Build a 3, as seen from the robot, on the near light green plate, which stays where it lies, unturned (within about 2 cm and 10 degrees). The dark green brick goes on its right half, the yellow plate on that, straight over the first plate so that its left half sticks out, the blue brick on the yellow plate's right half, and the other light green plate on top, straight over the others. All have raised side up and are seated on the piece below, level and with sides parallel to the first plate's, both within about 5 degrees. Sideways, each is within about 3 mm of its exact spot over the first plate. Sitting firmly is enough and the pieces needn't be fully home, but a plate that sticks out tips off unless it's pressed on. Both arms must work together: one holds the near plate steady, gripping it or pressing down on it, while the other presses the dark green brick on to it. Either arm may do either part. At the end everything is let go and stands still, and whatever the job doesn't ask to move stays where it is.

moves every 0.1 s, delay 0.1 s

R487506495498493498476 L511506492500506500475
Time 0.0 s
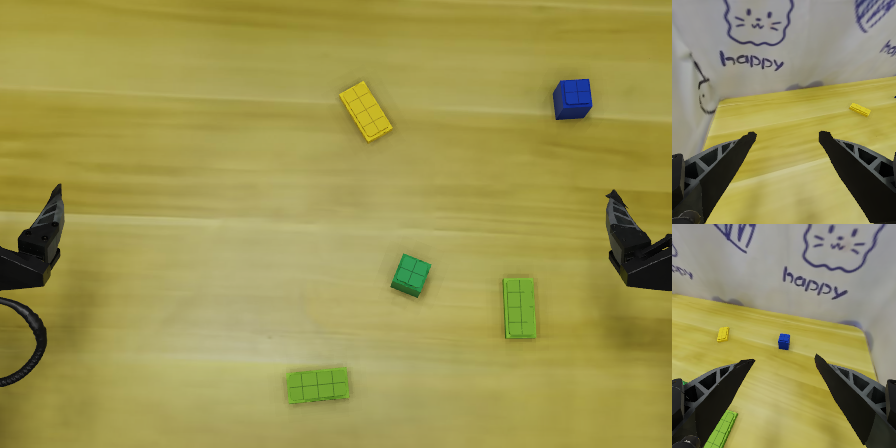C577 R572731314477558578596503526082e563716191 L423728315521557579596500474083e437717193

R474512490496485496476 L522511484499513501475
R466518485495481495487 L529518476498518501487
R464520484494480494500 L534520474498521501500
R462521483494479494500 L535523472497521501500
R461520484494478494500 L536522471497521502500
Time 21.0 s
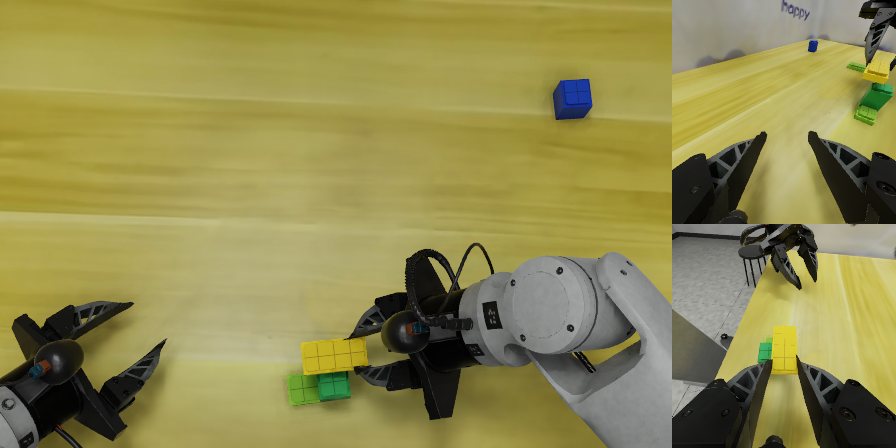C577 R500752274432573491487500599031e596707219 L449759285558557558570500429057e426698172

R493501489
R495503491
R495504492e503497497
R496503493e503497499
R499503496
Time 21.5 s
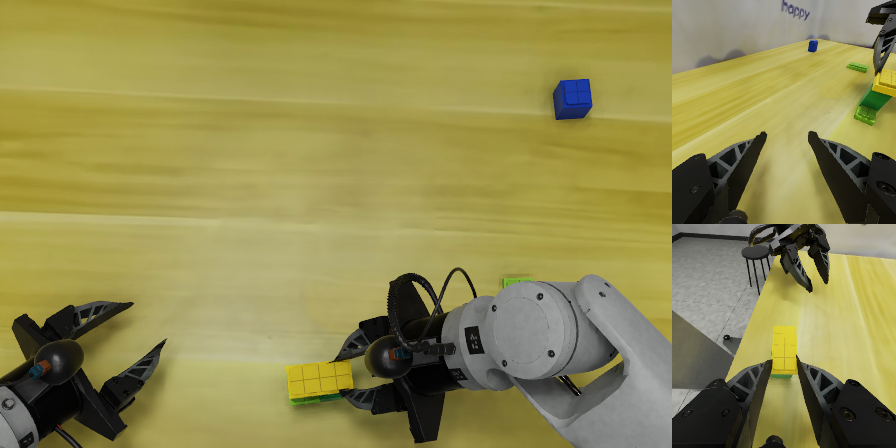C577 R497753269432573490486500599031e595707217 L449759285558557558570500429057e426698172

R499504499
R500505499
R500505499
R500504499
R500504499
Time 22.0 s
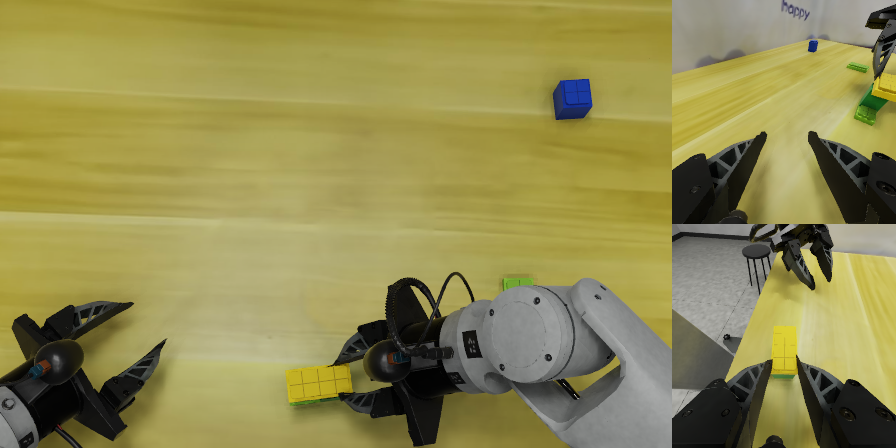C577 R497755268432573490486500599031e596706217 L449759285558557558570500429057e426698172

R500504499
R499504499
R500505499
R501506499
R501505499
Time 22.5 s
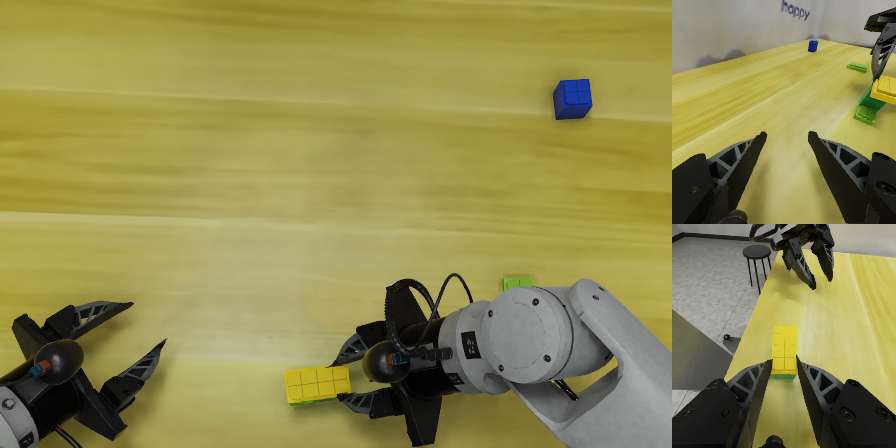C577 R496756268432573490485500599031e595707217 L449759285558557558570500429057e426698172

R500503499
hold
R500502500
R501502500
R501502499
R501502499
R501502500
R501502500
R501502500
R501502499
R501502499
hold
R501502500500500500527
R501502500500500500527
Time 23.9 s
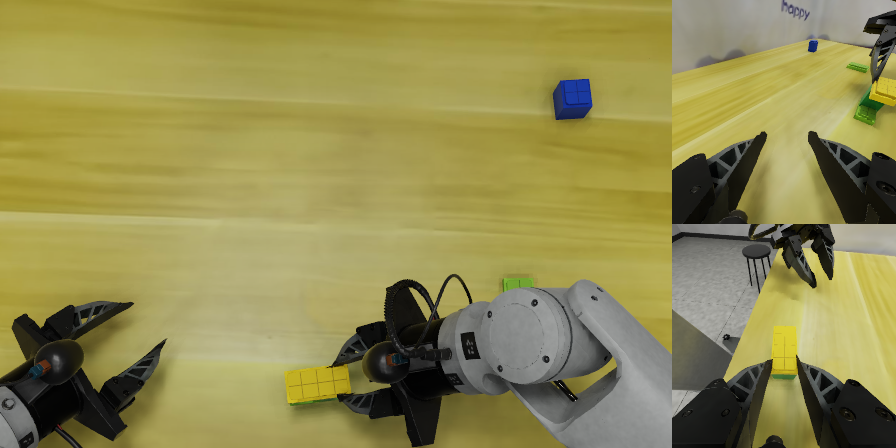C577 R496757268432573490485500599035e595707217 L449759285558557558570500429057e426698172

R500501500500500500519
hold
hold
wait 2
R512491502
R524483505
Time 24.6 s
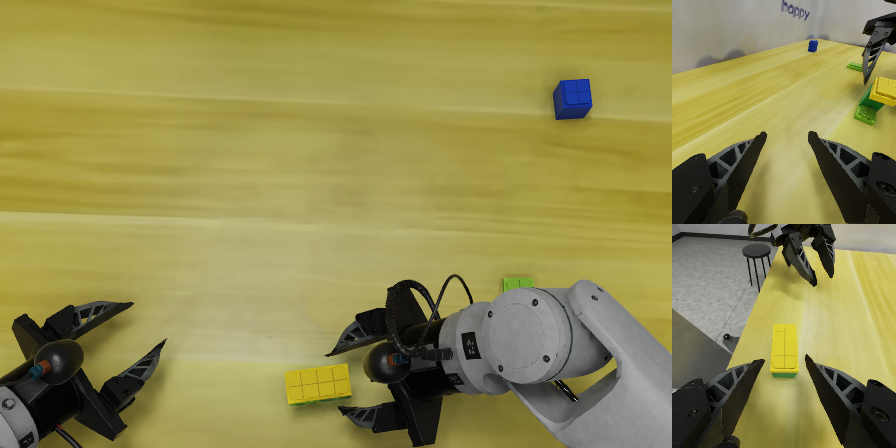C577 R497757268432573490486501599057e596706217 L449759285558557558570500429057e426698172

R535484520501501498500
R539488531501501497500
R540495543501502496500
R539500549501502495500
R538501551502502494500
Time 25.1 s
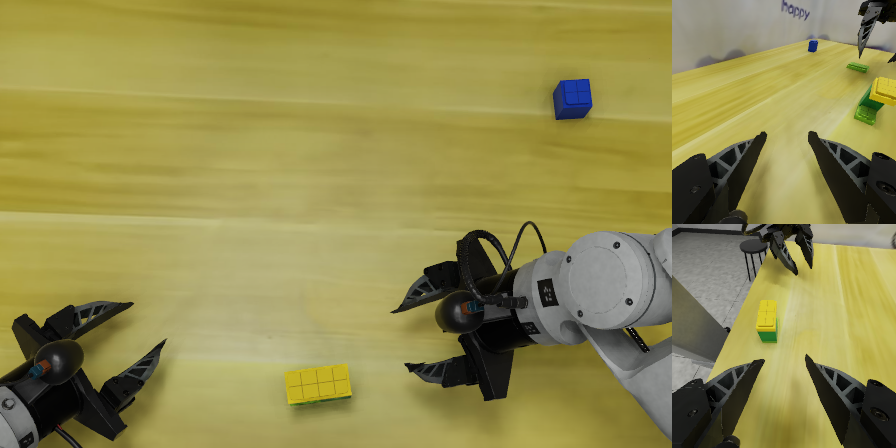C577 R515752281435575490486501599057e602700221 L449759285558557558570500429057e426698172

R538500551502503494500e507487532
R538500550501503494500e507484533
R539501550501502494500
R537500549501502495500
R536500550501502495500
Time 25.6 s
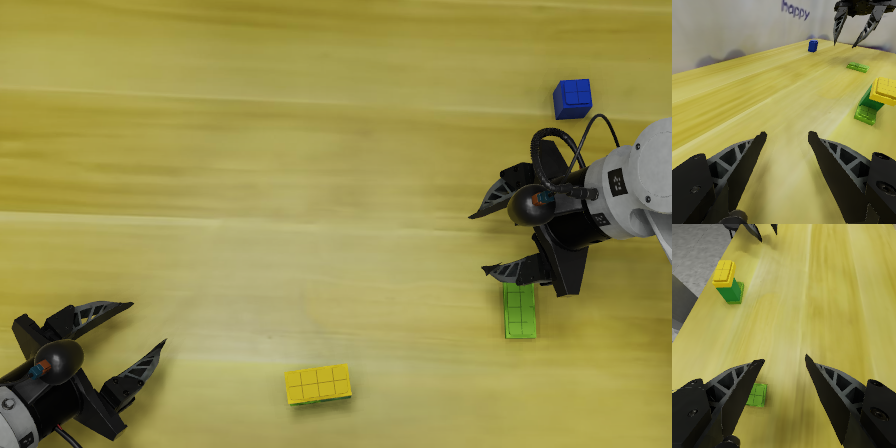C577 R535753305443582494490501599057e603696237 L449759285558557558570500429057e426698172

R536500549501502495500e497486535
R536499550501502495500e497482536
R539499549501502494500
R536499548501503495500
R531499542501503496500
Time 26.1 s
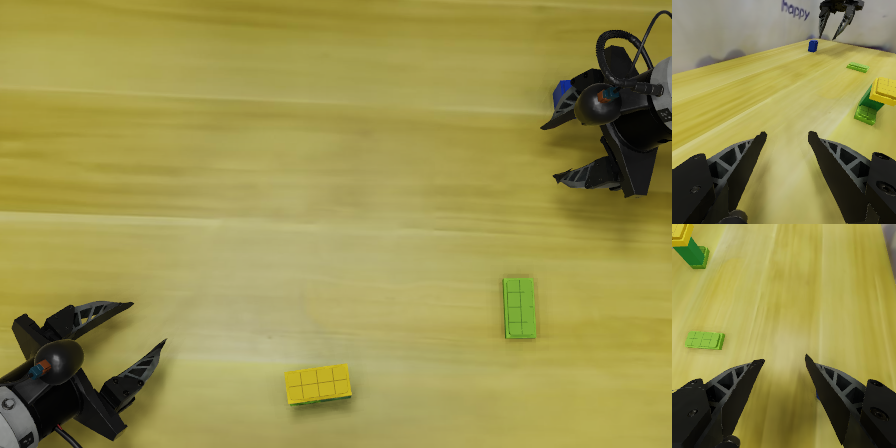C577 R555754330451587496493500600057e600691254 L449759285558557558570500429057e426698172

R527499537500502496500e487482532
R520499528e490481527
R516497522
R507498511
R501499503
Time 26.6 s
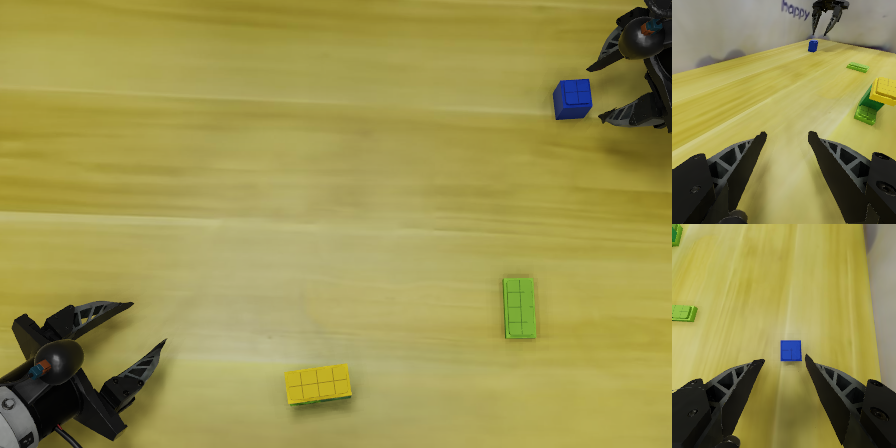C577 R566754344455589497495500600057e594684267 L449759285558557558570500429057e426698172

hold
hold
Re507487501
Re513473504
R506499500e512466506
R507500499e508465508
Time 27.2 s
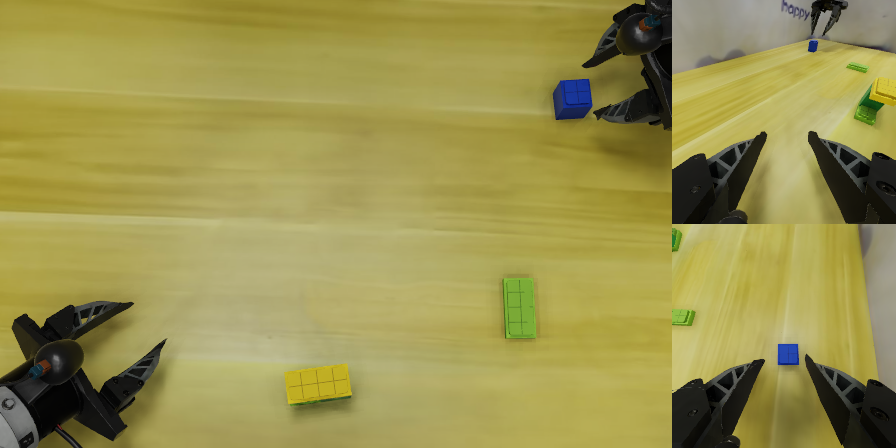C577 R565754344453588498495500600057e596678269 L449759285558557558570500429057e426698172

R507500499e504465509
R507500499e500465511
R506500500e495466512
R505500500e490468514
R506500500e487470514
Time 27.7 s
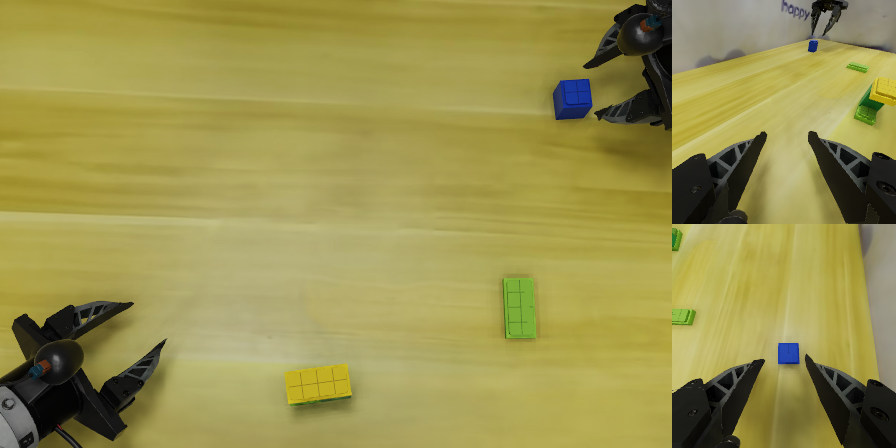C577 R565754344453588497495500600057e596662274 L449759285558557558570500429057e426698172

R506499500
R506499499
R500499500
hold
hold
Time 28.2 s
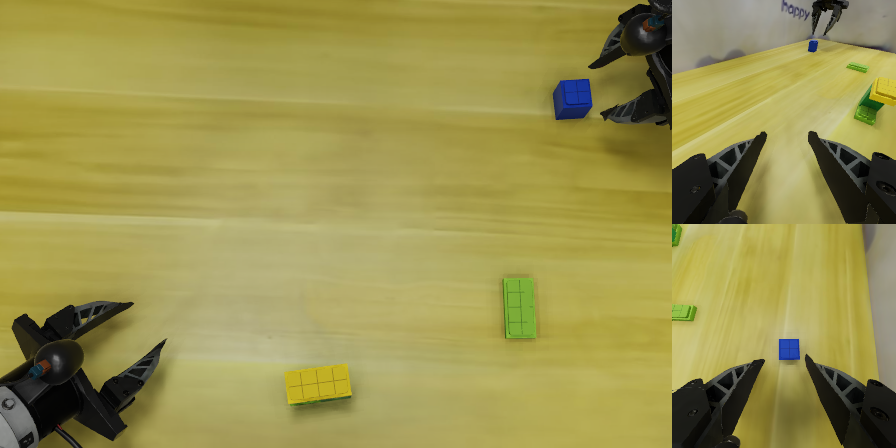C577 R567754344455589497495501600057e593656278 L449759285558557558570500429057e426698172

hold
R496509503500499501500
R492518505
R490522502
R491519501
R493515500
R493512500
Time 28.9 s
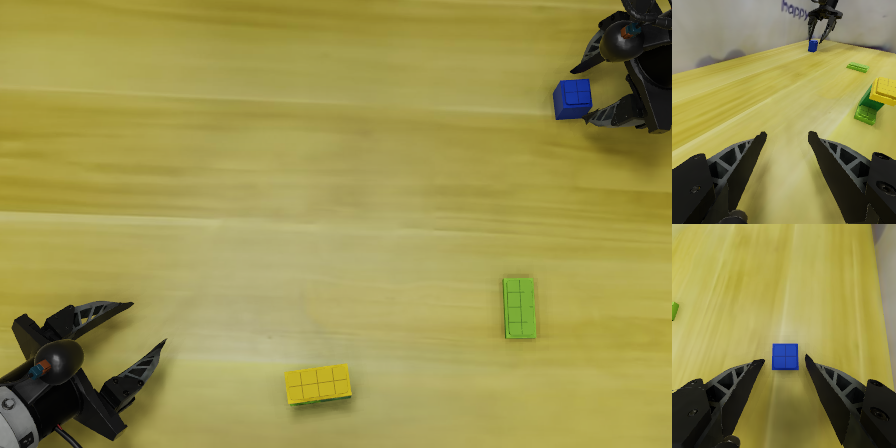C577 R563762346455589497494501600057e589661281 L449759285558557558570500429057e426698172

R496506500500500500461
R498501500500499500461
R499500500500500500475
R499500500500500500488
R499500500500500500488
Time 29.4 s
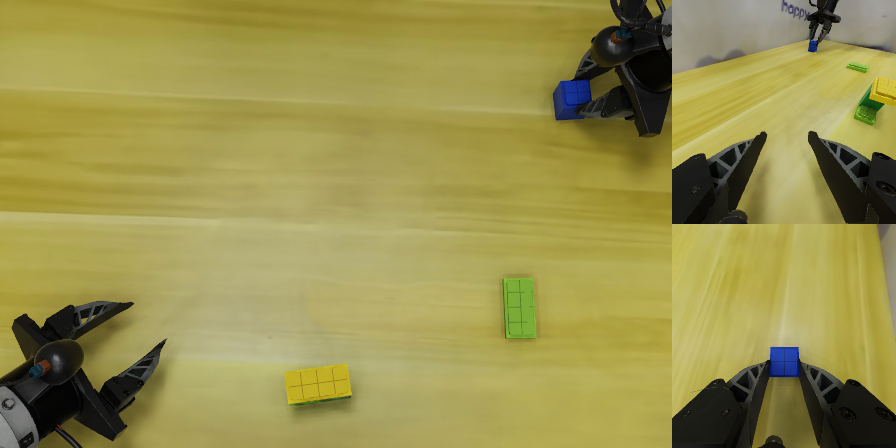C577 R562764346455589497494501600031e588662281 L449759285558557558570500429057e426698172

R499500500500500500488
R499490499
R498480498500499500490
R495476494
R491477488500498501490
R490483488
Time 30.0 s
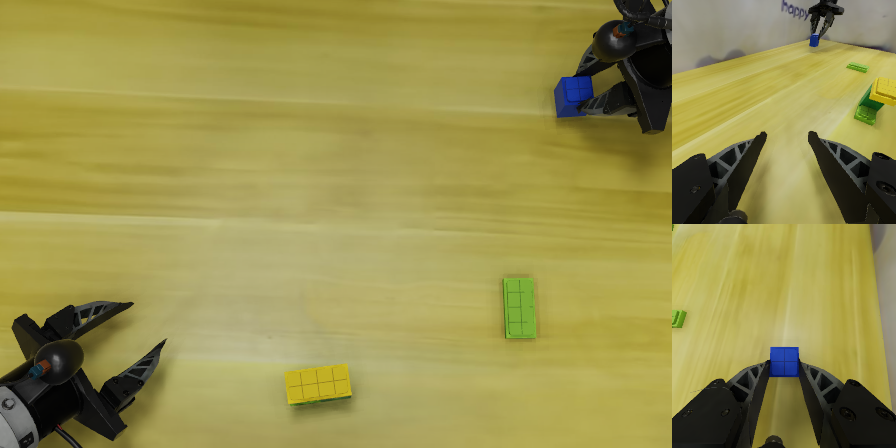C577 R561757344455589496493501600031e591656279 L449759285558557558570500429057e426698172

R491489491
R495495494
R499498498
hold
hold
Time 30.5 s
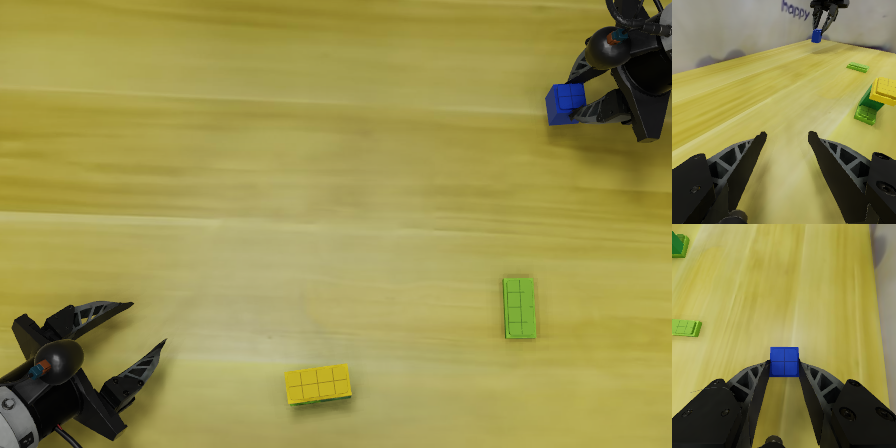C577 R558753341454589496492501600031e595651276 L449759285558557558570500429057e426698172

R493498489
R486496478
R477493465500498500490
R472491458
R467490452
R466489449
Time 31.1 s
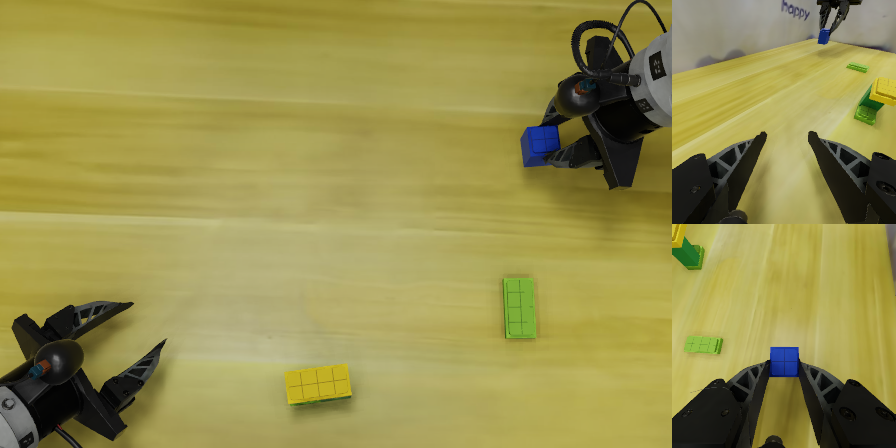C577 R548751326455589496492500600031e602646269 L449759285558557558570500429057e426698172

R465489447500497501490
R465489448500497501490
R465490448
R466490448
R466490447499498501490
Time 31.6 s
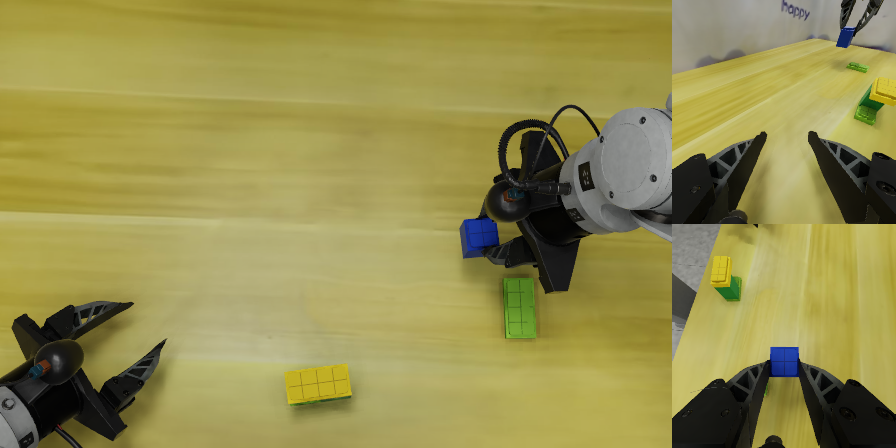C577 R531746301456589496490500600032e609643259 L449759285558557558570500429057e426698172

R466490447499497501490
R466490448
R466489449
R466493457
R467497465
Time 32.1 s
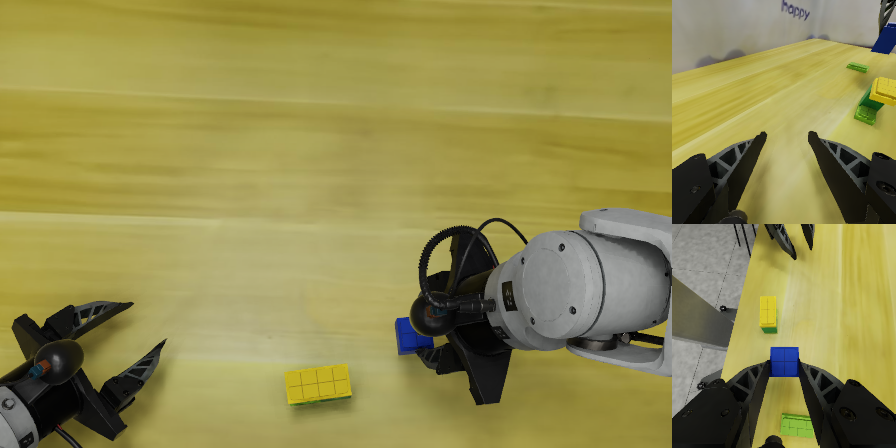C577 R514742276455589495489500599032e609644258 L449759285558557558570500429057e426698172

R472501479
R477503488
R487504495
R496505498
R500505500
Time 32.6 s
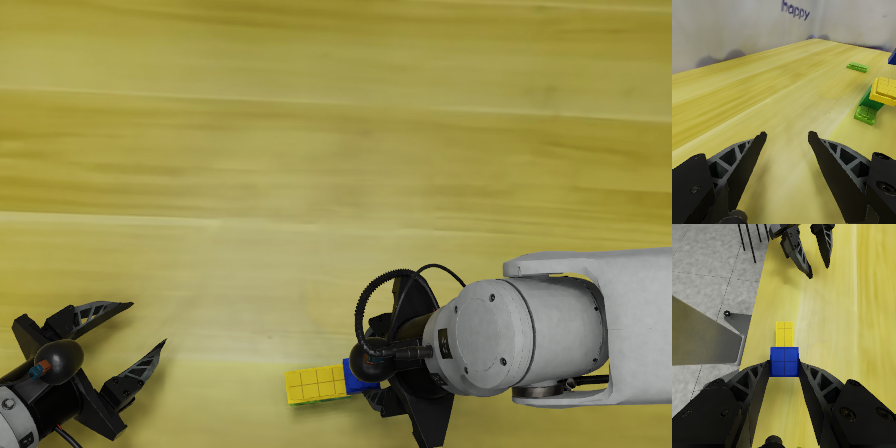C577 R503742269455589494488500599032e603647267 L449759285558557558570500429057e426698172

R500505500
R500503500
hold
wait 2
R492502499500499500490
R485503498500498500490
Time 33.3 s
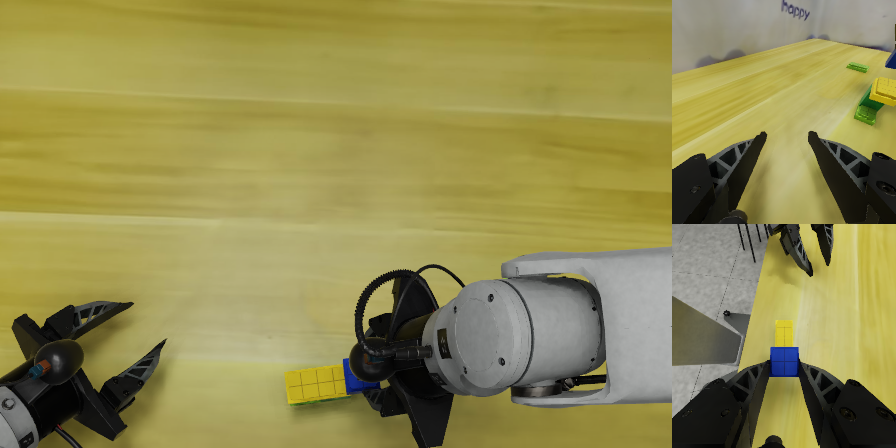C577 R502744269455589494488500599032e602648268 L449759285558557558570500429057e426698172

R488502498
R491504499
R492505499
R494504499
R497504500
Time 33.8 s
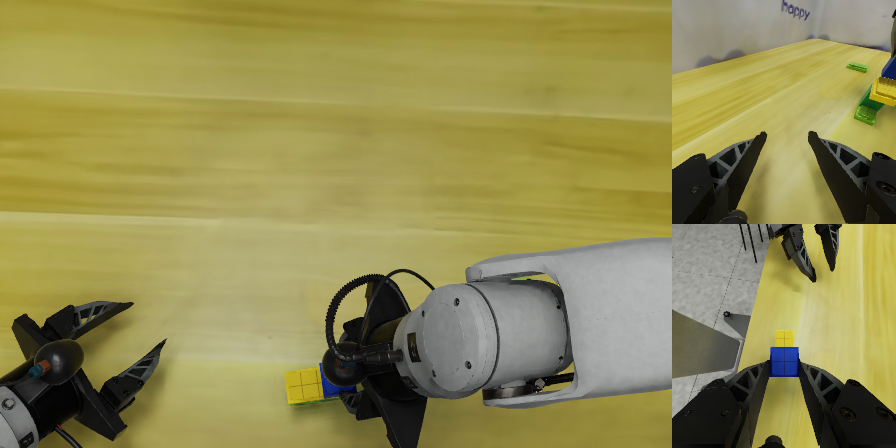C577 R497746268455589493486500599032e598650274 L449759285558557558570500429057e426698172

R499504500
R500504500
R500504500
R500504500
R500503500
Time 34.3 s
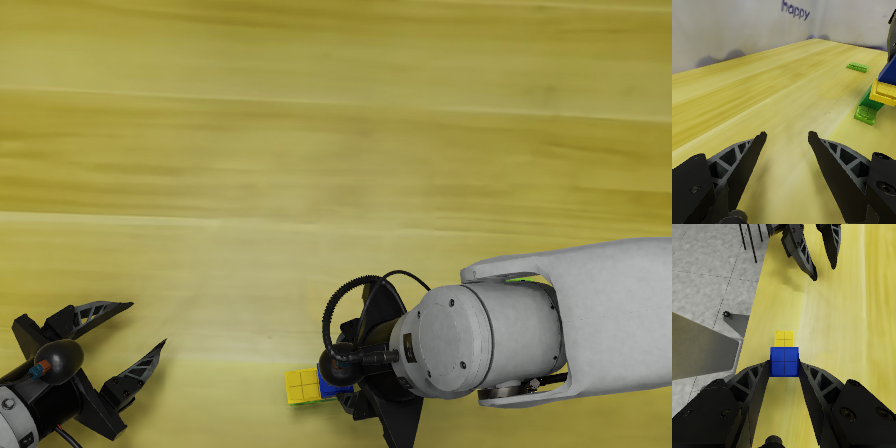C577 R497748268455589493486500599032e597651275 L449759285558557558570500429057e426698172

R500503500
R500504500
R501505500
R501505500
R501503500
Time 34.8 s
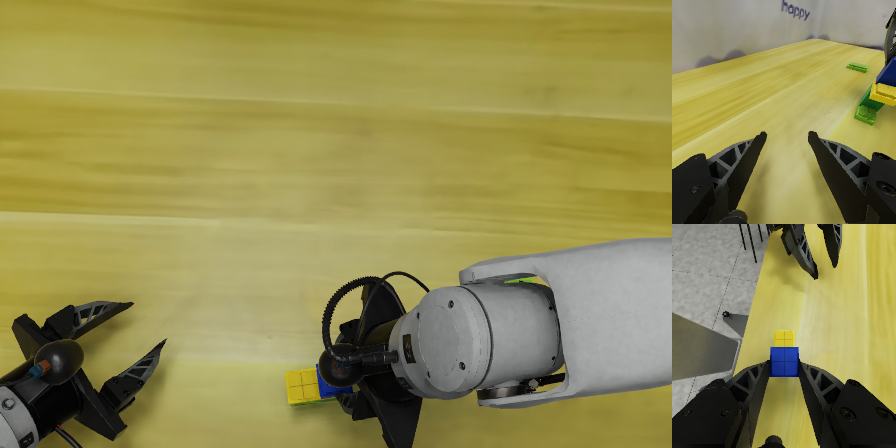C577 R497749268455589493486500599032e596652275 L449759285558557558570500429057e426698172

hold
hold
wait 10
R501502500500500500527
R501502500500500500527
R500500499500500500518
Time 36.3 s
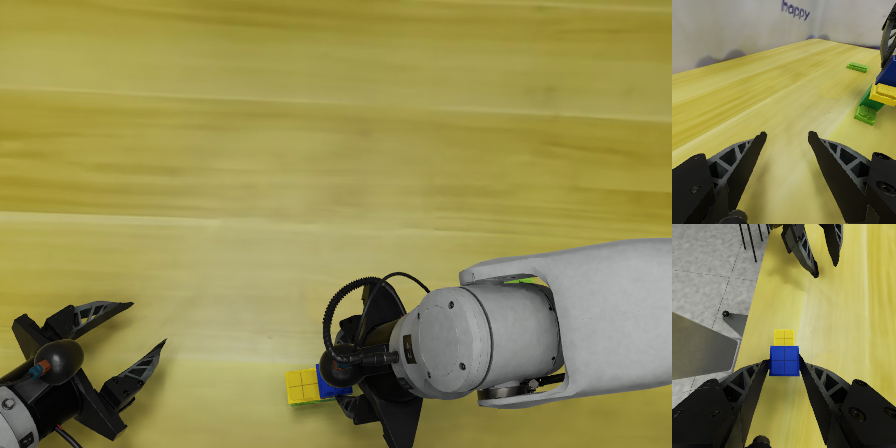C577 R497750268455589493486500599047e596652275 L449759285558557558570500429057e426698172

hold
hold
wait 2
R512492502
R525484505500499500500
R529487511501490500500
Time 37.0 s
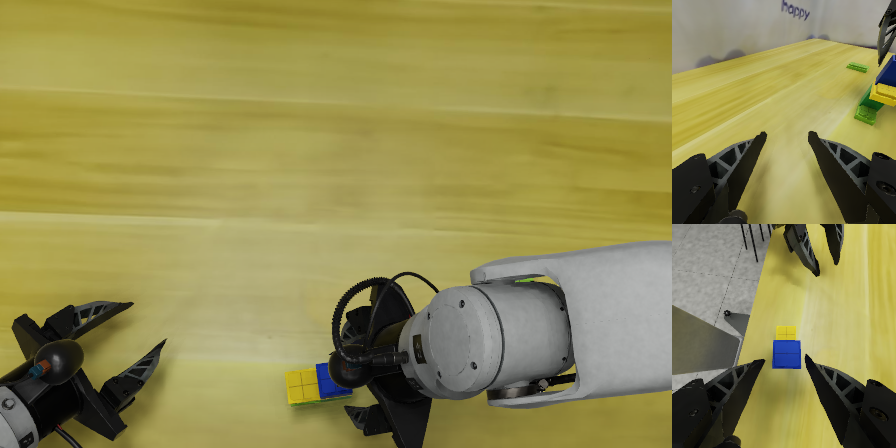C577 R500748268455589493485501599057e598650273 L449759285558557558570500429057e426698172

R527493513501480500500
R527502519501479499500
R526507521501479499500
R526509520501478499500
R525510521501478499500
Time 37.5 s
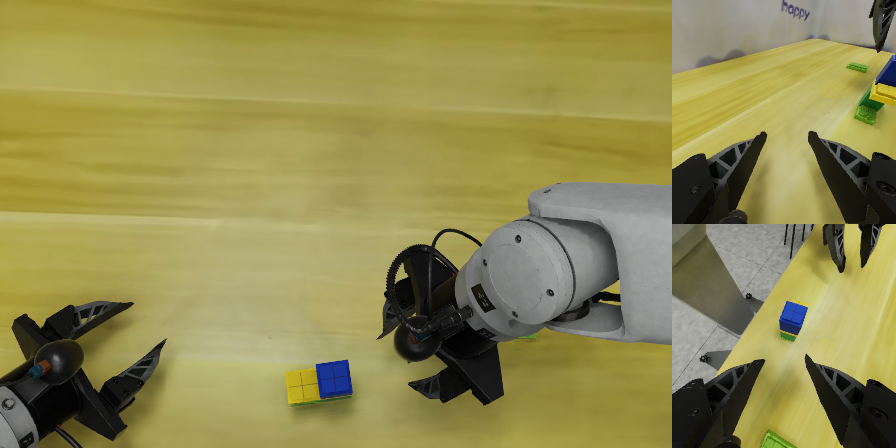C577 R513747273460588476450500587057e601641269 L449759285558557558570500429057e426698172

R524511521501479499500
R524511520501479499500
R525511518500478499500
R525511518500478499500
R524511518501478499500
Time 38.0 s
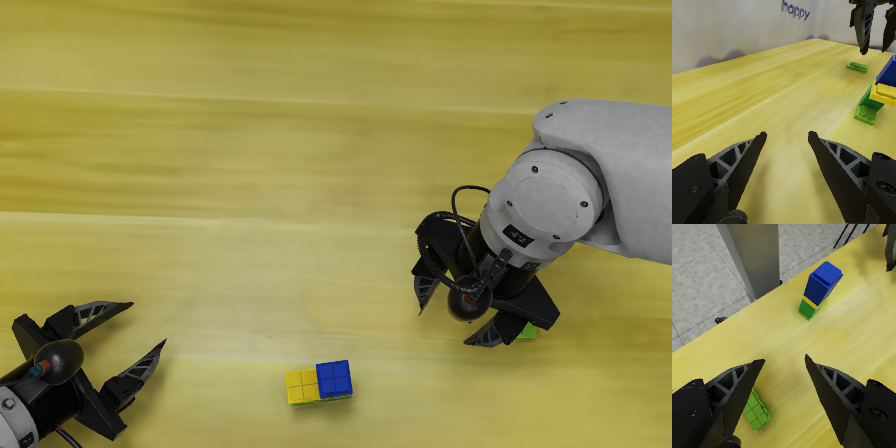C577 R526752282473589462418499558057e594640275 L449759285558557558570500429057e426698172

R524511518501478499500
R523510518500478499500
R523510518500478499500
R523510518501478499500
R523510518500478500500
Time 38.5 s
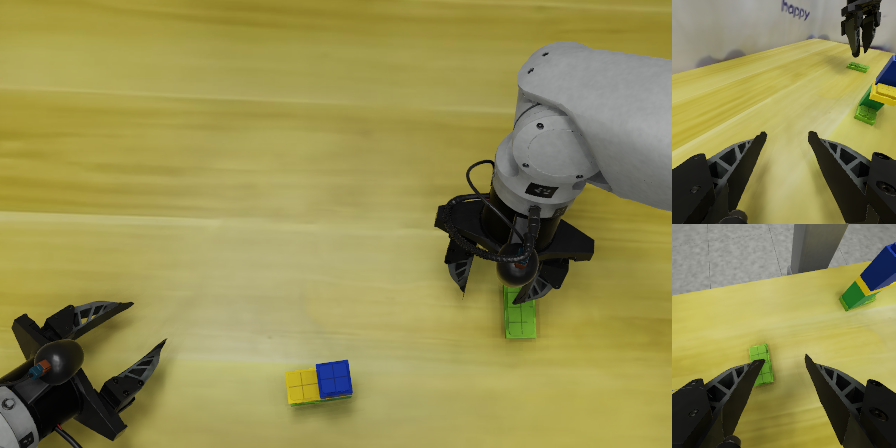C577 R538757290491589455402500519057e587643281 L449759285558557558570500429057e426698172

R520509516500485500500
R516508515501493500500
R509504508
R503501503
R500500502
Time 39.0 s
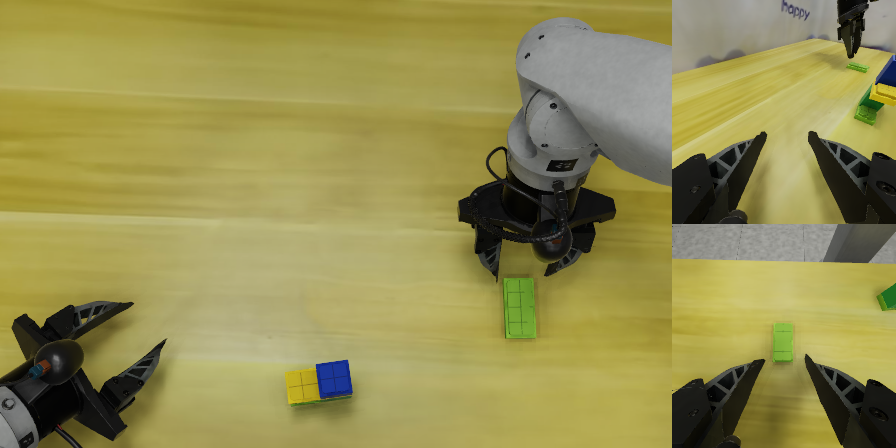C577 R546760295500589455400500499057e585647283 L449759285558557558570500429057e426698172

hold
hold
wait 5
R501508497
R502516494
R502517492
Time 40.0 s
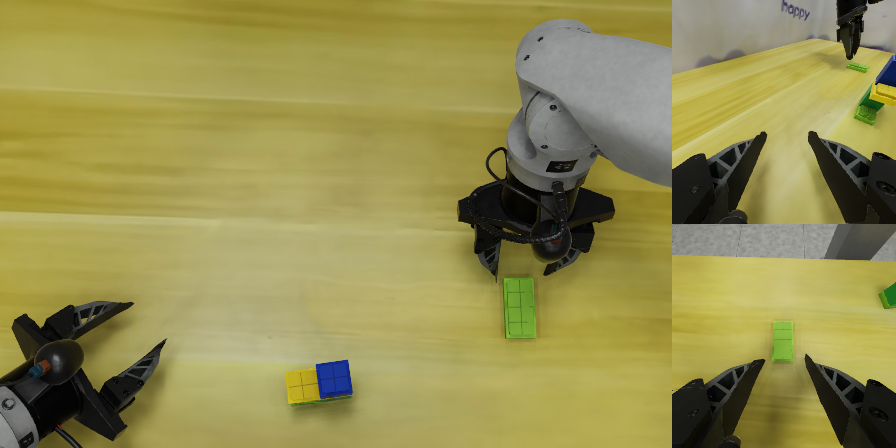C577 R546762295500589455400500499057e585648284 L449759285558557558570500429057e426698172

R502515493
R501512494
R501509495
R501504498500500500462
R501502500500500499462
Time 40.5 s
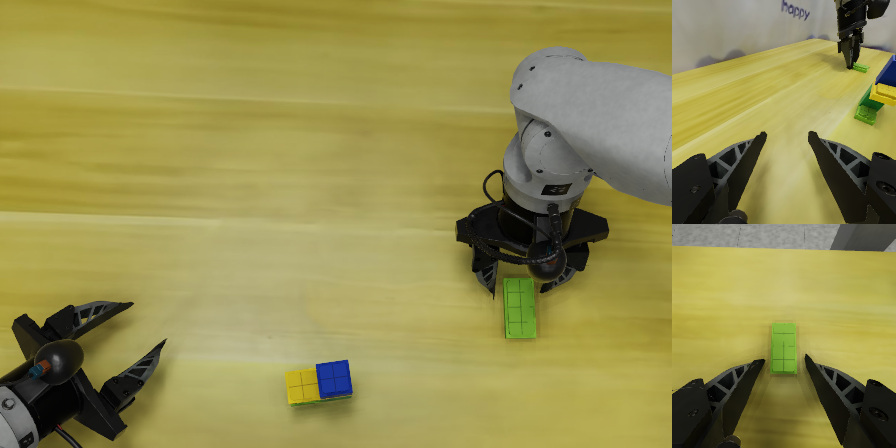C577 R546769292500589455400500499050e585652284 L449759285558557558570500429057e426698172

R501501501500500499476
R501500500500500500488
R501500499500500500488
R501500499500500500488
R500490499500504500490
R498480498500507500490
